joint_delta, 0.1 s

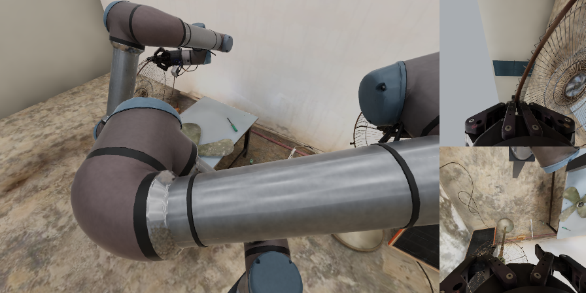R joints 46 -126 111 -93 -71 -41, 368 -360 1234, 45 1 -89, 0 100 1, 88. L joints 103 -59 82 -26 -35 93, 339 744 1105, -76 65 -3, 4 0 -100, 4. Camera -160 -294 1580, 48 50 -72, 72 -70 0

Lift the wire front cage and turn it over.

L488500514497487491496
